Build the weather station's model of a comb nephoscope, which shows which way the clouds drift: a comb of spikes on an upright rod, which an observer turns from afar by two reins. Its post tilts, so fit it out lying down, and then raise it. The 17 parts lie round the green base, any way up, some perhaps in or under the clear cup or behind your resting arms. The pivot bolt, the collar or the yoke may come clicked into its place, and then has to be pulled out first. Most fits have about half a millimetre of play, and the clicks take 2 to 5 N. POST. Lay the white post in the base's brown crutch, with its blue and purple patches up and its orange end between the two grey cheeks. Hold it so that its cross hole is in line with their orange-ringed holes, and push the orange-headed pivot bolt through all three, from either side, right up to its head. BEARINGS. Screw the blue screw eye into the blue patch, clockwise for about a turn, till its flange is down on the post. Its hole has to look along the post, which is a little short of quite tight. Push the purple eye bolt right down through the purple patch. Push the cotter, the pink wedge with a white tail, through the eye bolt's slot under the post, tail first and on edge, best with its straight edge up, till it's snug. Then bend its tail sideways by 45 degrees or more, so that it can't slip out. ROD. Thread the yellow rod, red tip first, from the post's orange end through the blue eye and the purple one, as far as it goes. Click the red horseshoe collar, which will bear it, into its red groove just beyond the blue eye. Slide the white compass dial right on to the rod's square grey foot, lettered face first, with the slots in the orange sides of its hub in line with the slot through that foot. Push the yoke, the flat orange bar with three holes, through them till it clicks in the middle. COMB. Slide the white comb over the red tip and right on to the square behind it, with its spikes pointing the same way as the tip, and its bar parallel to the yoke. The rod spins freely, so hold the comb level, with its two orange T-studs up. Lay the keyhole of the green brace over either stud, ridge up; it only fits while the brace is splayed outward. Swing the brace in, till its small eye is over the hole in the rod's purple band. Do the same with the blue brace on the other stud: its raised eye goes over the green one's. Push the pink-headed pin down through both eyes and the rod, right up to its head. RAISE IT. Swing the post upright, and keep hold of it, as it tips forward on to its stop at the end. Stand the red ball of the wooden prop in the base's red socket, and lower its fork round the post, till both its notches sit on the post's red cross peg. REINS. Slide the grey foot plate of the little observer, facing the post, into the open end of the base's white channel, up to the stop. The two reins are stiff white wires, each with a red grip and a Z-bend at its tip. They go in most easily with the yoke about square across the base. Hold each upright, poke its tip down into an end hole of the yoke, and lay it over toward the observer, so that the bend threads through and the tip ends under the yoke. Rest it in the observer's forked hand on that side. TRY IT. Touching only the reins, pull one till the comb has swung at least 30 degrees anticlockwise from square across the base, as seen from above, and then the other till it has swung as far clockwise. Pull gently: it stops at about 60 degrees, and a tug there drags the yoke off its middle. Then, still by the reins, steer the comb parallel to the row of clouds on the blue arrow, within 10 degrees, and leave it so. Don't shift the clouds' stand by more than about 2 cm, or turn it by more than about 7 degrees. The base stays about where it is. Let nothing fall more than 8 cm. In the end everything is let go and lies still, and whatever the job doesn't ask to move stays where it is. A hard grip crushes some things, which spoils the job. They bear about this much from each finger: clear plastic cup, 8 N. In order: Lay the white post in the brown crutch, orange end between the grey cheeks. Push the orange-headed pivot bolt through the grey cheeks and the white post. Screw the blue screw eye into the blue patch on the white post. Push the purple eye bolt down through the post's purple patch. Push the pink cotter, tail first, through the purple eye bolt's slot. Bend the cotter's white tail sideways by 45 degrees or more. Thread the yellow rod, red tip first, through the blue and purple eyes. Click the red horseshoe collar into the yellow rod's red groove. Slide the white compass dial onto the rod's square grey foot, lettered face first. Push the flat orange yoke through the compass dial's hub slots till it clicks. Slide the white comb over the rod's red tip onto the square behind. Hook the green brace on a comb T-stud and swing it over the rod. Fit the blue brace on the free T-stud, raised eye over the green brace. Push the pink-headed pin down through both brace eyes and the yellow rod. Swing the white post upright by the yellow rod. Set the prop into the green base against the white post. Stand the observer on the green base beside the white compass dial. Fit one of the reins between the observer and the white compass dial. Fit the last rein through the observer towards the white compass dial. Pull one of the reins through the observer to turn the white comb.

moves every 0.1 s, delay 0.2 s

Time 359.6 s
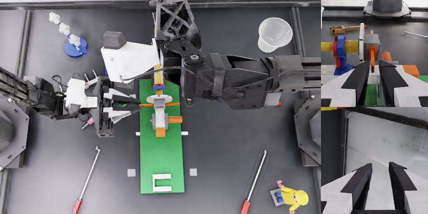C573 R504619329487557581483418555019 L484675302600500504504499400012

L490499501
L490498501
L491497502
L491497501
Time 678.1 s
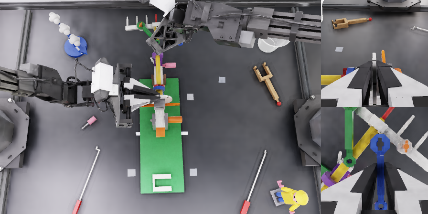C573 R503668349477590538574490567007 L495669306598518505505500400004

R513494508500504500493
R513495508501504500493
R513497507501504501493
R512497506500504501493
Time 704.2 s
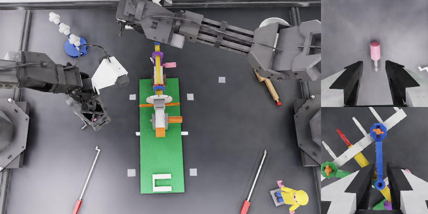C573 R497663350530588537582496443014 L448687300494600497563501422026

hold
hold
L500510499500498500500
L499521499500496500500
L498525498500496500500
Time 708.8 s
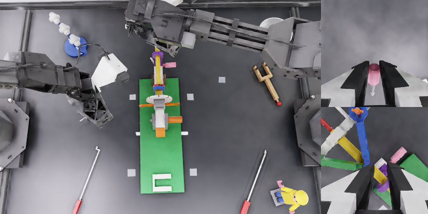C573 R497665342521594526573503432014 L451688304502600503566502425013

R503493483495509512500 L518496532510500489490
R504494481494510512500 L520493534511500487490
R503494483495509511500 L518494531509500488490
R503494483495509511500 L518491532509501488490
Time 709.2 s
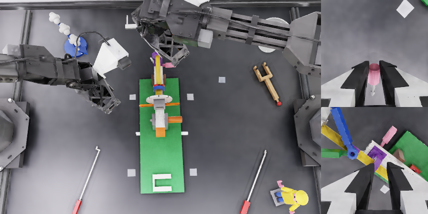C573 R498664336509598517563508423014 L458687315516597516567501426013

R503495480494510512500 L519489533510501487490
R502495483495508511500 L516491529509501489490
R502495482494509511500 L517488529509502488490
R503496479493511512500 L519486531510503486490
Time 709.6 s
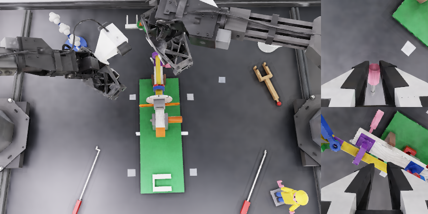C573 R498663330498599511552510415014 L464684326531591526566499425012

R502495483495509510500 L515488526509502489490
R502496481495509511500 L515485526509503488490
R502497476493510513500 L518482528510506486490
R501497480495507510500 L514485523508504489490
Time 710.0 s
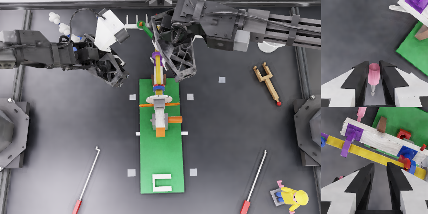C573 R499662326487599506540511409014 L470680334544583535564498423012

R501497478494508511500 L514483523508505488490
R502498475493510513500 L517479522510507486490
R502497472492512515500 L518474524511509483490
R502496470491513516500 L517473523510510483490
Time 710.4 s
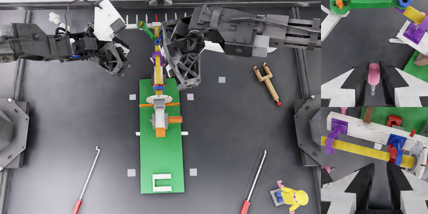C573 R500661320474597502528510404014 L476674342559571539558497418012

R503498470491513516500 L515473517509513484490
R503498471491513515500 L513474512510516486490
R502500479494508510500 L510475507510517486490
R501502488497503504500 L507477503508517486490
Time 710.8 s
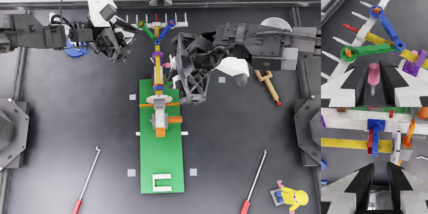C573 R501660311456590500510504401014 L481665349576552538547495412012

R500503494 L504479498506518487490
R500502497 L502480495505518488490
R501502496 L502483491503519490490
R501502496 L502485488502520490490
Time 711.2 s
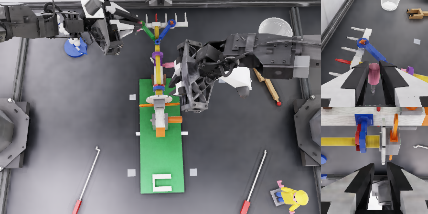C573 R501659308451587499505502400014 L484656349591535524526498404012

R500502497 L512495491501514494490
R500501498 L520503496500508496490
L524506498499504498490
L523505496499503498490
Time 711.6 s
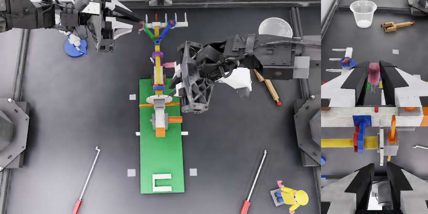C573 R501660308451587499505501400014 L486652347597525507507499400012

L520504497
L513507499
L508507500
L506509500
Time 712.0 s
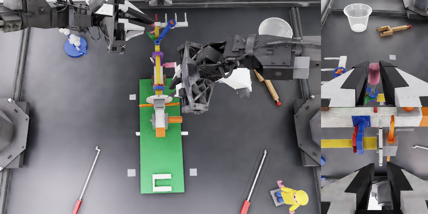C573 R501660308451587498505501400014 L493654346597524503504498400012

L506509499
L506509498
L506507499
L504505499
